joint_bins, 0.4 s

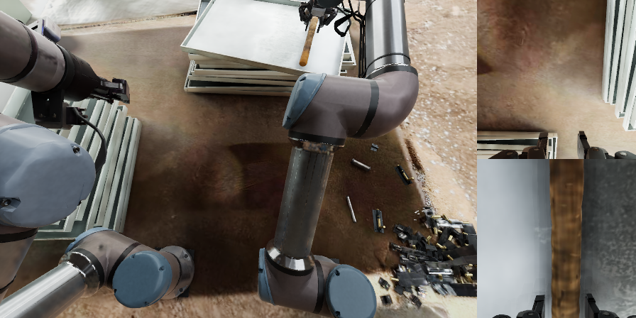R joints 83 -36 30 -99 -92 8, 910 -234 226, 27 -7 -96, 26 96 0, 42. L joints 72 -126 113 -102 -80 -16, 375 306 401, 45 3 -89, -2 100 3, 31. Camera 75 0 750, 41 5 -91, 6 -100 -3

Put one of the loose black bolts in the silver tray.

128 129 125 131 127 128 140 128 128 128 128 128 128 92
